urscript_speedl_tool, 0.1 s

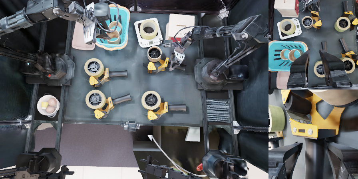R 226 922 309, -41 73 -54, 20 65 73, 45. L -106 616 349, 61 79 0, 0 0 -100, 24. Camera 959, 0 98 18, 100 0 0

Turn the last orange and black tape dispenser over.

speedl(in_tool([0.000, -0.003, -0.004, -0.02, 0.03, 0.01]), a=5) # right
rq_move(13) # right
speedl(in_tool([0.000, 0.000, 0.000, 0.00, 0.00, 0.00]), a=5) # left
rq_move(164) # left
